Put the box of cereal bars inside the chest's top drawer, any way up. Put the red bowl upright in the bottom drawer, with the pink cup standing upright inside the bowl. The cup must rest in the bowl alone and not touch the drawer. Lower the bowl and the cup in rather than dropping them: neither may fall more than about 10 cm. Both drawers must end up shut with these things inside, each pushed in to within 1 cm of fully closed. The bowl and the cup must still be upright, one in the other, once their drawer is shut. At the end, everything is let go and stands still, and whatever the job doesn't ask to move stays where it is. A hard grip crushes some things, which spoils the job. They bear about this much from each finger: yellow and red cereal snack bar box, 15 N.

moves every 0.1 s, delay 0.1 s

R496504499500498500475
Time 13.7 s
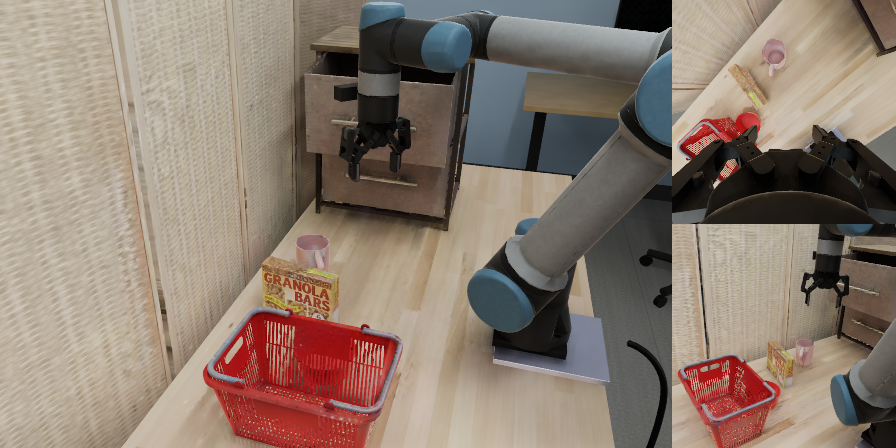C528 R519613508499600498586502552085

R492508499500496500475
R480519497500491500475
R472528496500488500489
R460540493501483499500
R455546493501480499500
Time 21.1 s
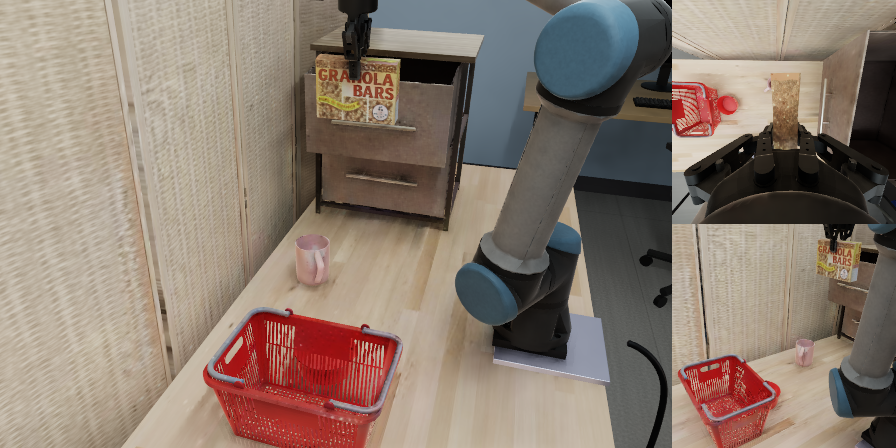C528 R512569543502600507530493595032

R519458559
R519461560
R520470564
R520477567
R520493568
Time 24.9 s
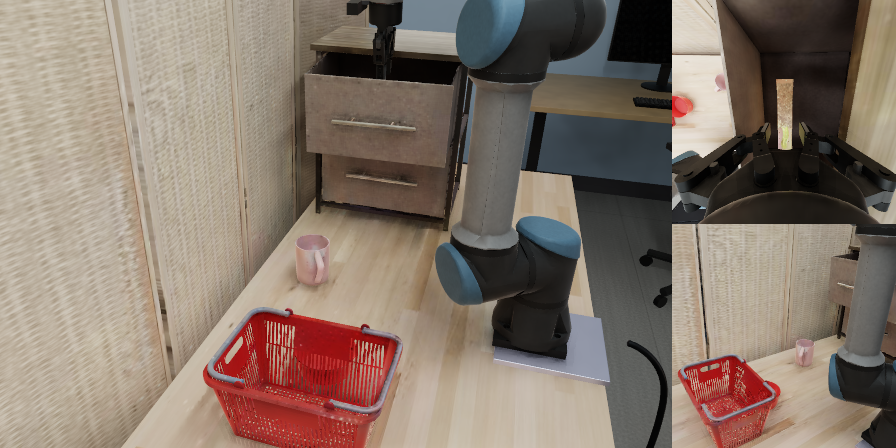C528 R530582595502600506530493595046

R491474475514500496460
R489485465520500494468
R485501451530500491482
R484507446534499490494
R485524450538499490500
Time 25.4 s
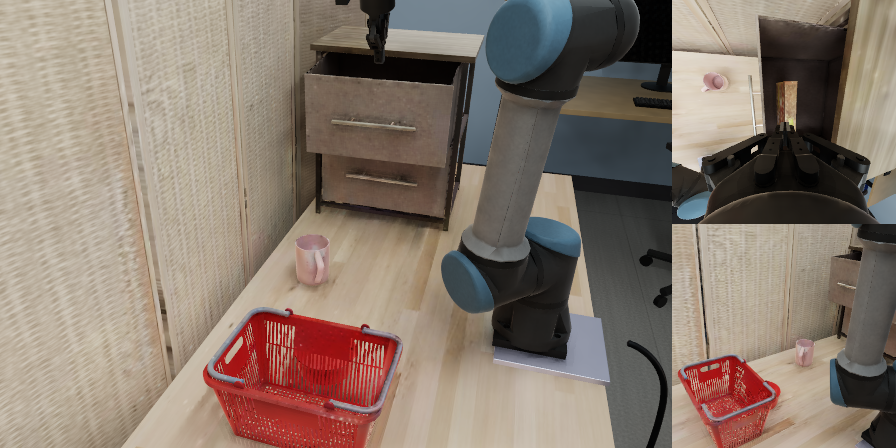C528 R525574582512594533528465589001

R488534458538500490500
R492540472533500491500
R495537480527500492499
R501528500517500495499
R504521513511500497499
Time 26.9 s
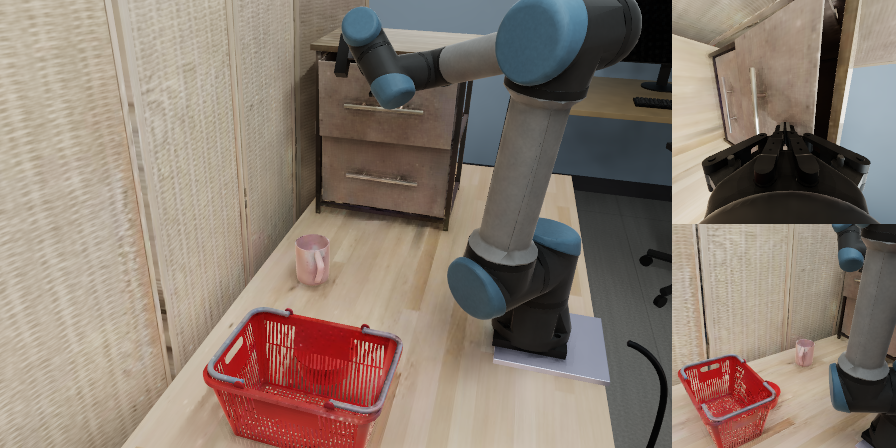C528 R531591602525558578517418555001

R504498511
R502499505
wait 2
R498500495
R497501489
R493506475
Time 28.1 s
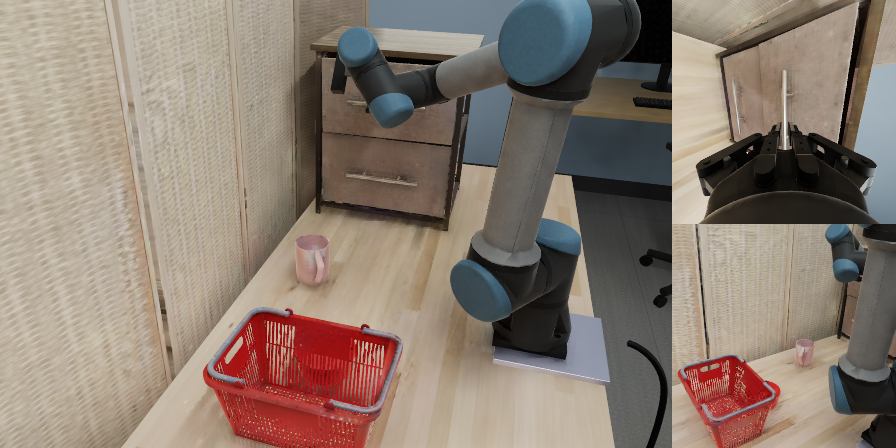C528 R529601594525555579517417553018

R497573497504500498500
R498573497504500498500
R498573499504500498500
R499573500504500499500
R501565509503500499500
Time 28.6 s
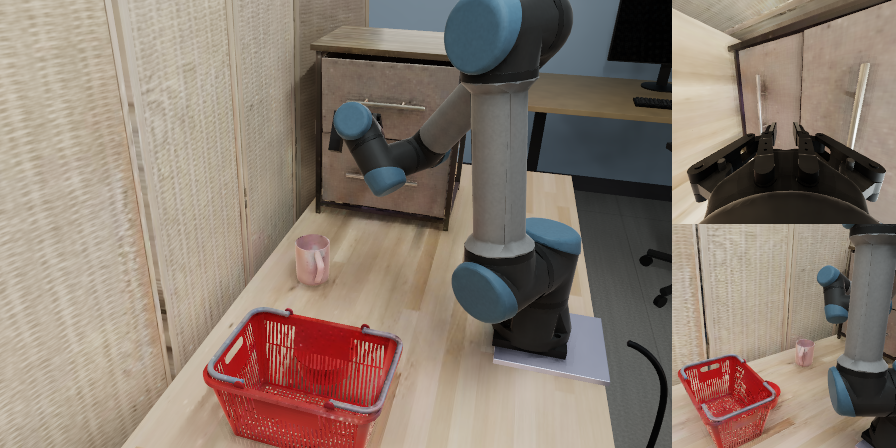C528 R528632594526549583515413547027

R504556517
R507539524
R508528525
R507518524
R506515523
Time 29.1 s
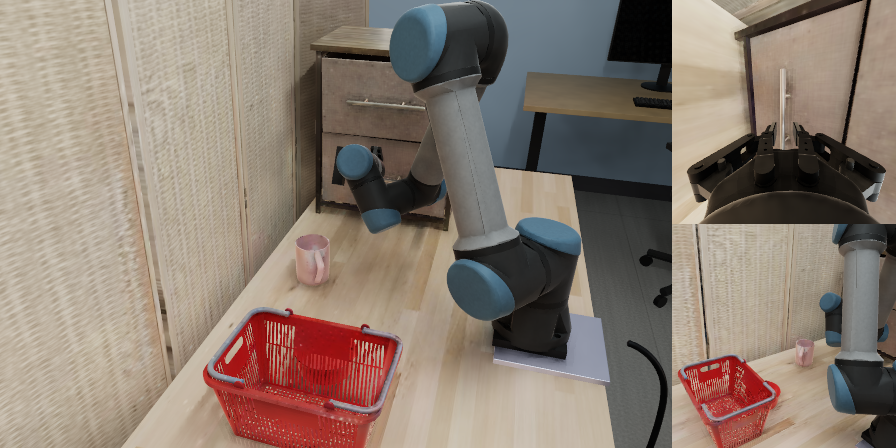C528 R530653602527548584514412545027

R505511519
R504509516
R502505509
R500502504
hold
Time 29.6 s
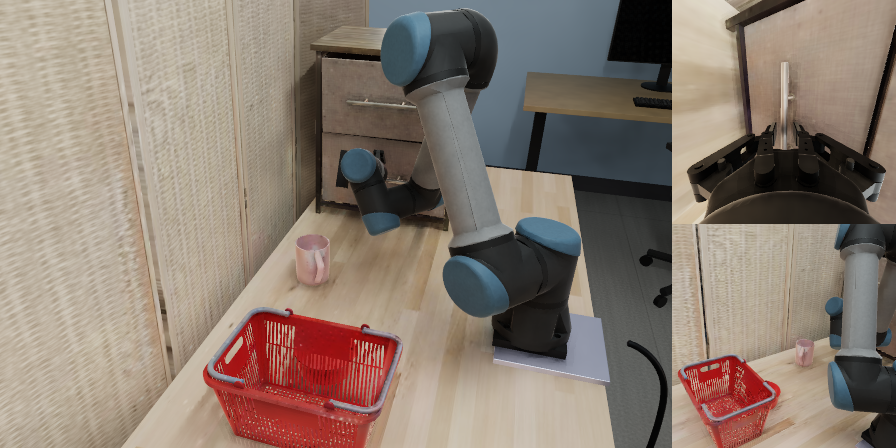C528 R533657609527548584514412545027

hold
R500500500501500500473
R500501500501500500473
R500501500501500500473
R499500499500499500487
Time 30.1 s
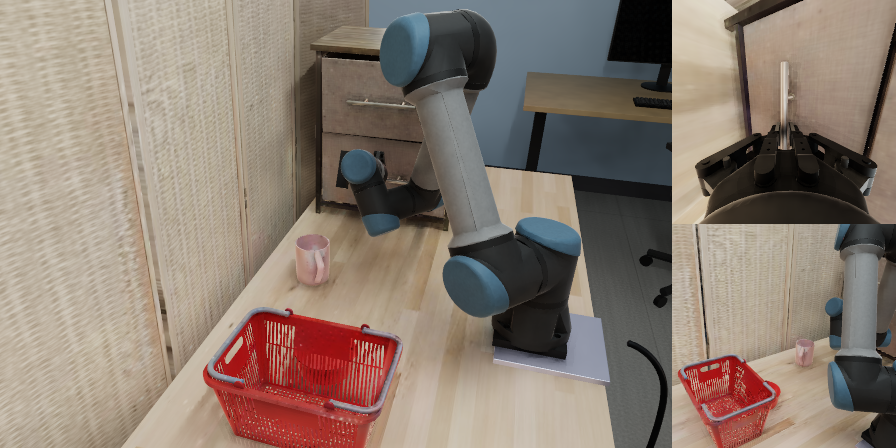C528 R533658609527547584514412545012

R498499494500499500490
R497499489500500500490
R493499475500500500490
R489499464
R485499450
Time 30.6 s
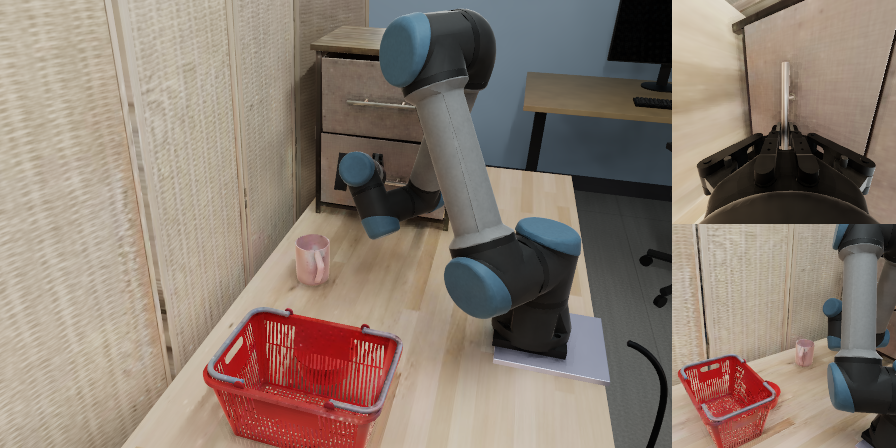C528 R531658604527547584514412545011

R484499445
R483499440
R483499440
R483499440
R483499440
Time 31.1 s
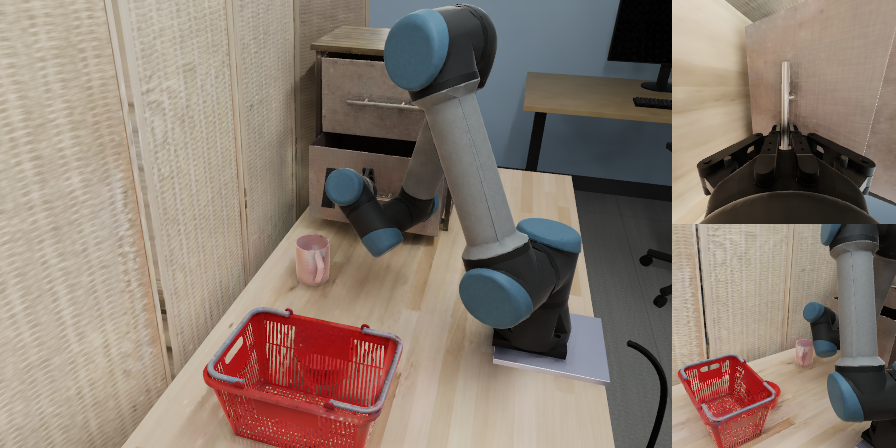C528 R523658580527547584514412545011

R484499446
R486499451
R491499466
R494499476
R498499490
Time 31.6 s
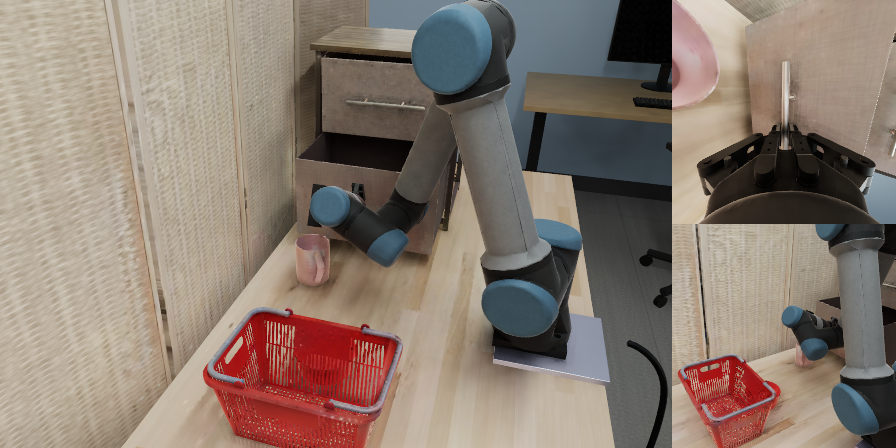C528 R516658559526547584514412545011

R500499495
R501499499500500500520
R501499499501500500520
R501499499501500500520
R500500499500500500512
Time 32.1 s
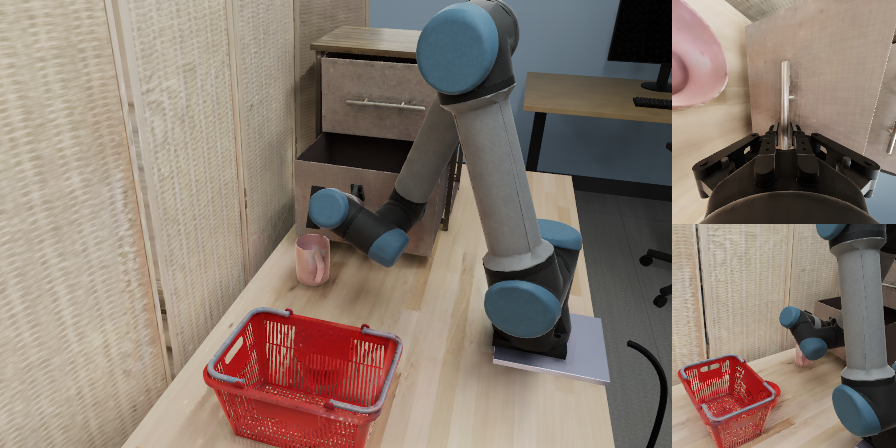C528 R516658557526547584514412545024

R500501499
R500500500
hold
hold
hold
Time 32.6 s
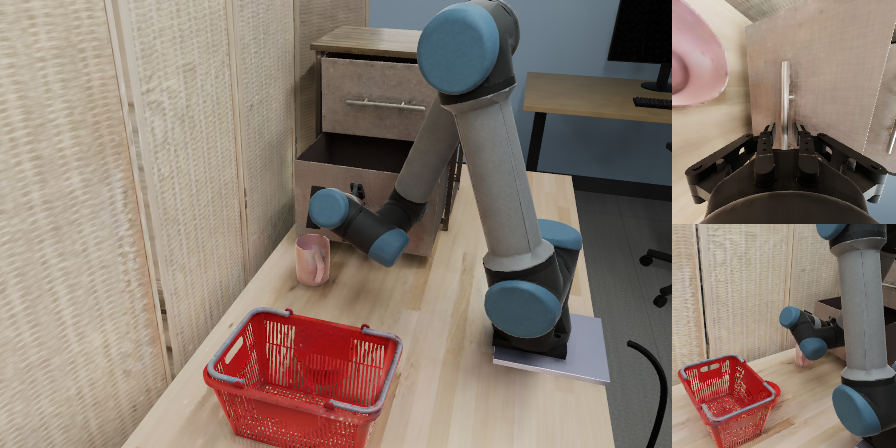C528 R516658557526547584514412545030

hold
R499497495
R497494489
R493487473500497499500
R490482461499495498500
R491485450494484495506
R494491448490476492506
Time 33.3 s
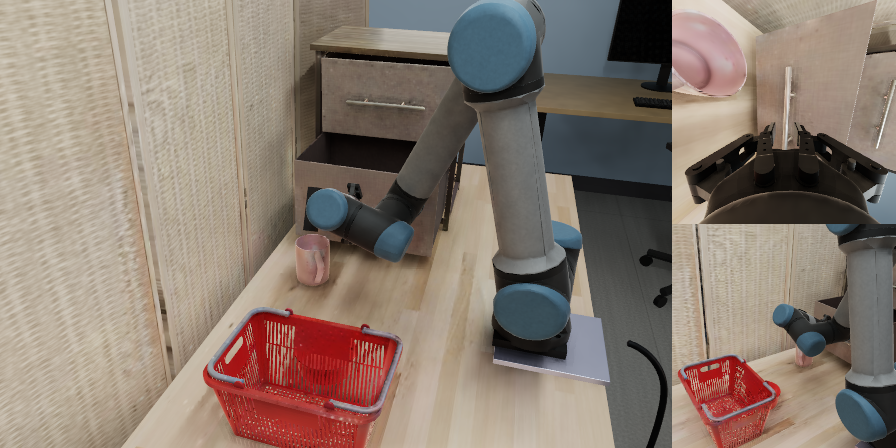C528 R514654549525547585511412546030

R497499449487468488506
R498502450487466487500
R500504450487464487500
R500504450487464487500
R500503450487465487500
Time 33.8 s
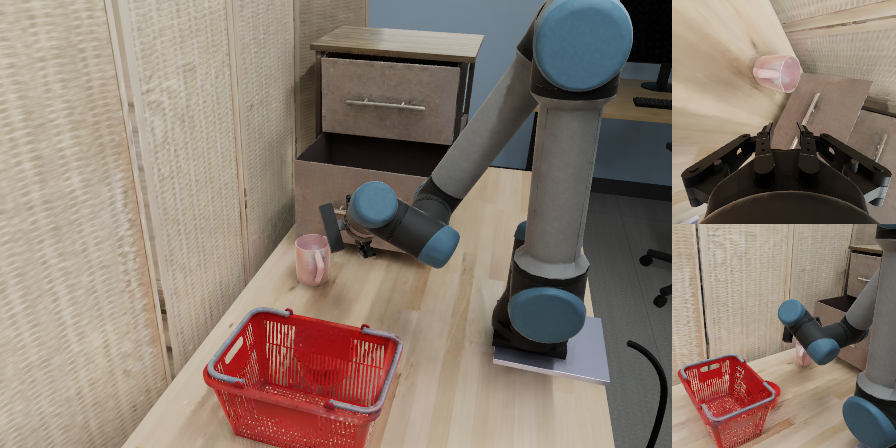C528 R512653524492563577468425558036

R500504450486465487500
R501504449486465487500
R501504449486464487500
R501504450487465487500
R502505450487464487500
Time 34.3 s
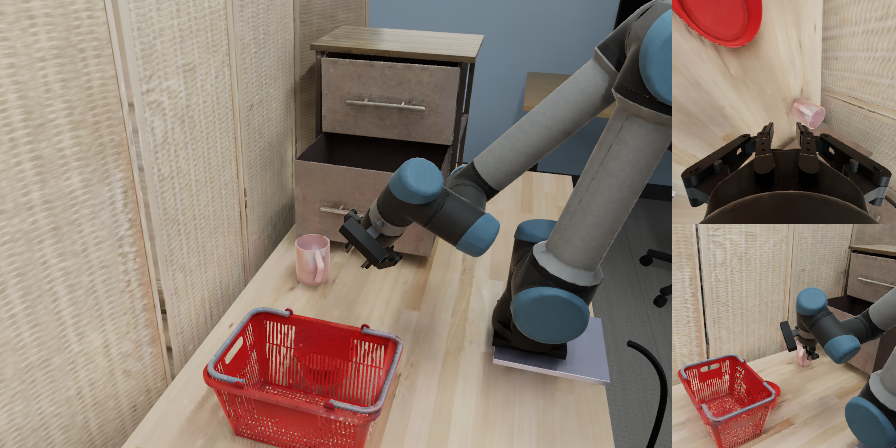C528 R512654502471581550426447542036

R502505450487465486500
R502504450486465487500
R501505451486466487500
R501507451486466488500
R498515458489470489500
